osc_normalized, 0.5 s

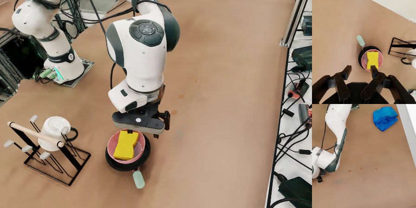R 602 -293 146, -19 -5 -98, -95 -26 19, 63. Camera 867 -608 730, -35 56 -75, 91 41 -13

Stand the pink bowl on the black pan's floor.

[0.001, 0.002, -0.004, 0.008, -0.002, 0.003, -1.00]
